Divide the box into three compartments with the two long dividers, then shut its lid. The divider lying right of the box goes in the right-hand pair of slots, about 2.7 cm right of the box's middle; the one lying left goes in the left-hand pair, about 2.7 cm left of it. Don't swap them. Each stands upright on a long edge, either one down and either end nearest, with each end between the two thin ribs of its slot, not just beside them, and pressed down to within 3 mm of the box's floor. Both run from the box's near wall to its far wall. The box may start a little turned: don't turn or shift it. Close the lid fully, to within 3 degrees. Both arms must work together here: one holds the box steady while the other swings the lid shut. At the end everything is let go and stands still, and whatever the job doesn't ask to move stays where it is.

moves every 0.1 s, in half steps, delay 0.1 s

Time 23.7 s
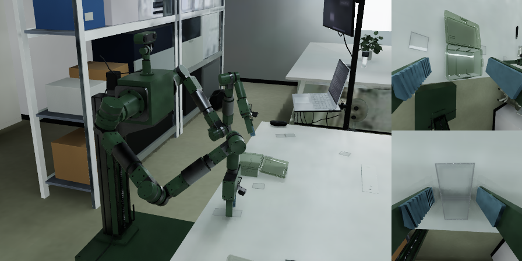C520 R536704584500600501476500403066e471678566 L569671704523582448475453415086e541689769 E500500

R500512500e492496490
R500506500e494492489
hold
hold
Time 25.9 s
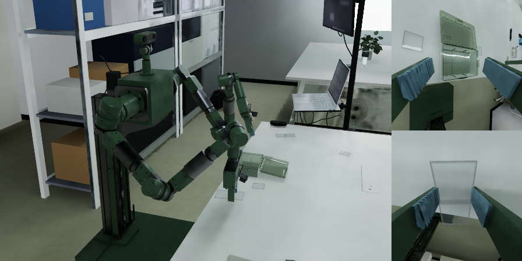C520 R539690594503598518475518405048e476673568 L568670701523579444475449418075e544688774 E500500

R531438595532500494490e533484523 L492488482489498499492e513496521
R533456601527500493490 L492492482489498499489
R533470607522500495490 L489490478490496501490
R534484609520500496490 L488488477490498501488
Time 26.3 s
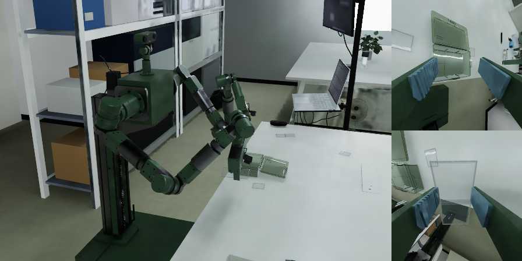C520 R546678614508592539476540412048e484671575 L566667697525575438476443422060e545689776 E500500

R534492611520500496490 L489488478489498499490e497504503
R535494613518500498490 L489490480489498499489e498504507
R535492613518500496490e525510551 L492490482490498501492
R535492613520500496490e521512552 L491490484490498501491
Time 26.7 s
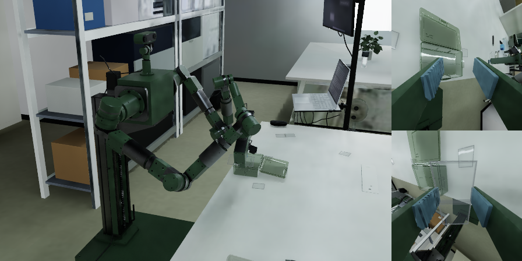C520 R554675638511585552477553419048e491674587 L564665692526569433478436426044e543690775 E500500

R535492608518500496490 L491490484492498501493
R532492605518500496490 L493494485494498500492
R529494600516500497490 L494494487494498500494
R522496579512500498490 L494494489494500502494
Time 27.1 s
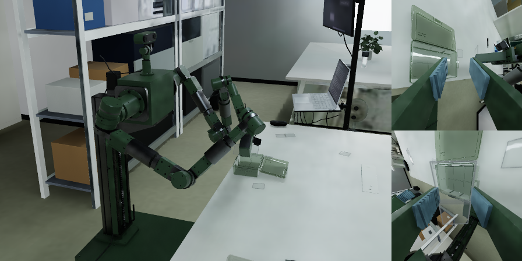C520 R560674658514577562478564426048e495677597 L563663689526566429479433429034e541691774 E500500

R519496563512500498490e510512558 L494494489494500500500
R513496546508500499490e508512550 L495494491
R507498534504500501490 L496496493498498501500e506498506
R505498515 L499498496e508496510
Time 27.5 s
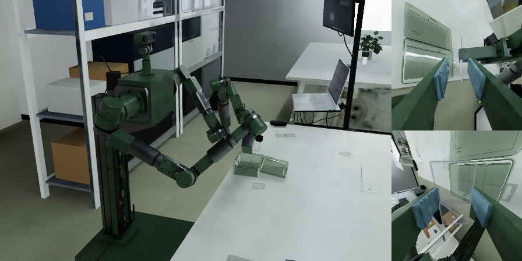C520 R564673673514572568479570432048e497680609 L561662687527563427479429432028e540693773 E500500

hold
hold
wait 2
L496508489498502501495
L492520475499502498495
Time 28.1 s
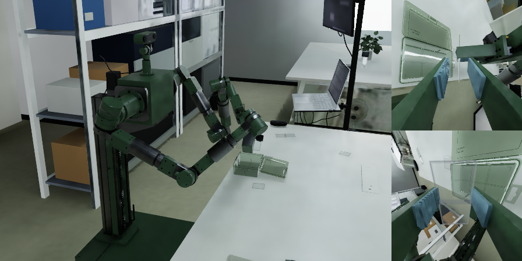C520 R565673674514571569479570432048e497680610 L561662686527562426480429433027e540693774 E500500

L489524472499502498495
L489522474
L493520479
L494518483
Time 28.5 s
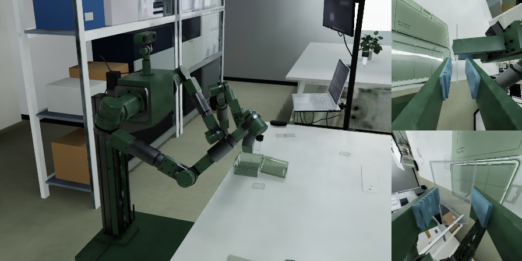C520 R565673674514571569479570432048e497680610 L559667681527561426479429433021e538695774 E500500

L495518485
L495516485e500502506
L497510490e504498507
hold
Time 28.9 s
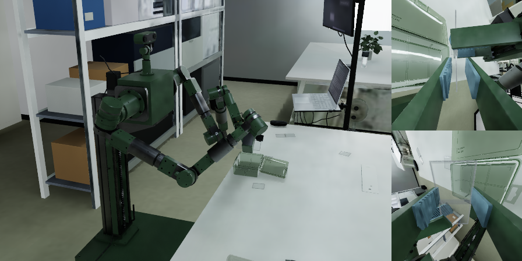C520 R565673674514571569479570432048e497680610 L558670677526561425478429434021e536697774 E500500

hold
hold
L500500500500500500479
L500498500500500500479
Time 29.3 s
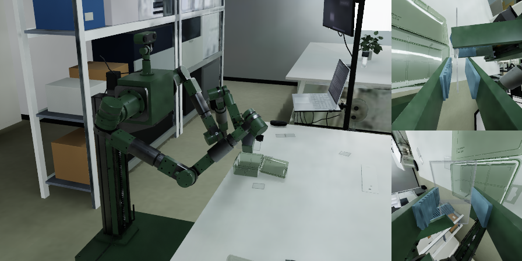C520 R565673674514571569479570432048e497680610 L558671677526561426478429433013e536697774 E500500

L501500502500500500495
hold
hold
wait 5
R500500500500500500518
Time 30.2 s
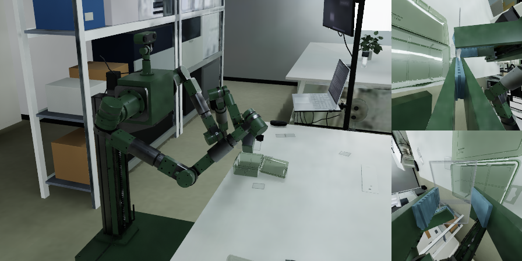C520 R565673674515571569479570432048e497680610 L558671677527562426479429433001e537697775 E500500

R500500500500500500518
R500500500500500500508
hold
hold
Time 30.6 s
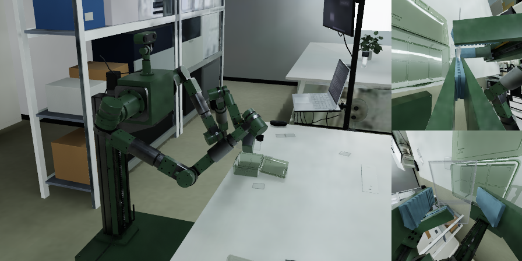C520 R565673674515571569479570432066e497680610 L558671677527561426479429433001e537697775 E500500

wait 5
R498492494
R496488489
R496482482
R497476478
R492474469e503490497 L502500499508500498500
R489474461e502492493 L503502501513500496500
